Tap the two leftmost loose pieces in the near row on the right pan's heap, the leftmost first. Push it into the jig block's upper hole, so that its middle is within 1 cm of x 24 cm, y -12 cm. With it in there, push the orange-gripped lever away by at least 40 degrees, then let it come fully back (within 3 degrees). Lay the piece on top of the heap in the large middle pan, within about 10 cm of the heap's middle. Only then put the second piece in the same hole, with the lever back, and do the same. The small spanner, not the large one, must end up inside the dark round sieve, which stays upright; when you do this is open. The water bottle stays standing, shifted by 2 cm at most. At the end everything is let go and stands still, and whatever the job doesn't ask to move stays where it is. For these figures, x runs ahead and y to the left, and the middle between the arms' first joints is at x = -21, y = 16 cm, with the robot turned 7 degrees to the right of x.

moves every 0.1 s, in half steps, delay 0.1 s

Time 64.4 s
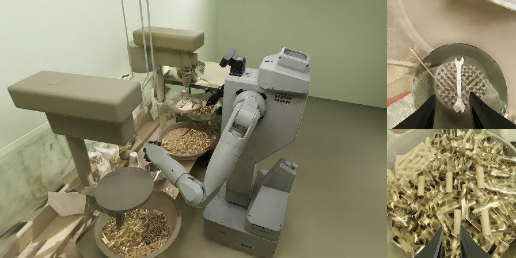C534 R526737695435573521531500595019e666688659 L435768557499589546597513478038e508727451

R521490496509500530500e534568398
R514486502510504536500e527576393
R506496503508504526500e509568416
R501506504504504513500e494558444
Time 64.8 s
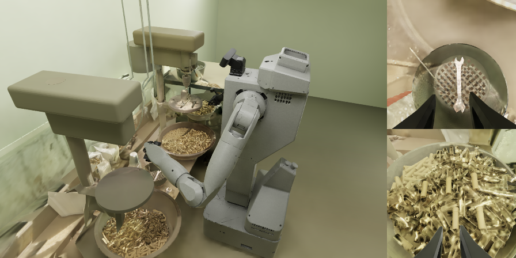C534 R529735694422558525530500595019e673697645 L435768557499589546597513478038e508727451

R492502509501502506500
R490502512
R490502510e478540478
R490502508e475548469
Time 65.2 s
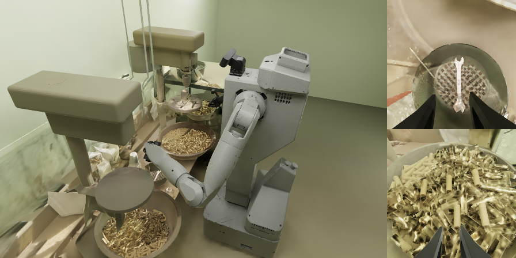C534 R528738694420555525530500596019e671705637 L435768557499589546597513478038e508727451

R492496509
R499496508
R501494508
R501494506
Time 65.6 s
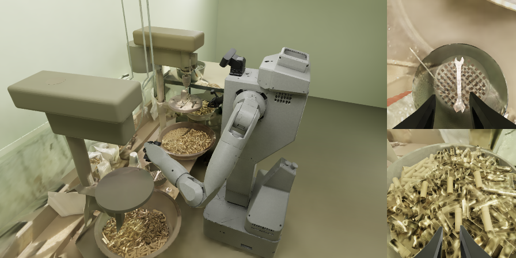C534 R527739694420554525531502595019e669710634 L435768557499589546597513478038e508727451

R501494506
R501494506
R499494504
R500496502
hold
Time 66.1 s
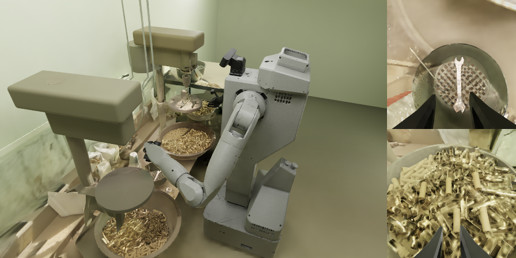C534 R527738695420554526531501595019e669710634 L435768557499589546597513478038e508727451

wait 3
R497506506
R496512510502502500500
R496514511e484524487
R495510505e481530480
R491508505
R493514503
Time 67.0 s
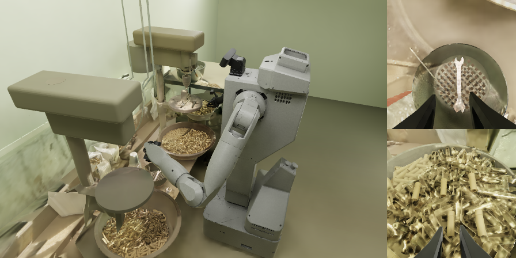C534 R526740697420554527532499595019e667713633 L435768557499589546597513478038e508727451

R494516501
R496506501e490514490
Re492514490
R498500500498502502492
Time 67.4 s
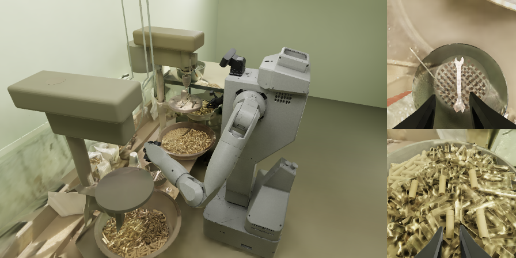C534 R525742698420554527532499595019e665714632 L435768557499589546597513478038e508727451

R500502498498502500492
R498502498498500500489
R498500498500500500492
R500500500500500500493
